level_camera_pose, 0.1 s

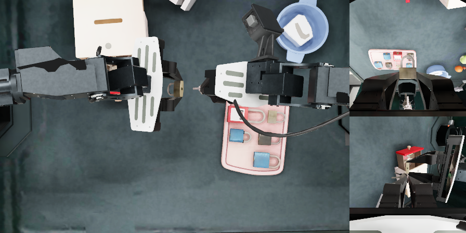R 51 626 35, -64 76 4, -76 -64 4, 2. L 0 673 36, 50 87 -2, 5 0 100, 29. Camera 869, 0 100 -2, 100 0 0
R513657259436576504424436504002 L500668259550587498505500600029

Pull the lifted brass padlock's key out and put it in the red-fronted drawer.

R513657259436576504424436504000 L499668258550586497511497599000
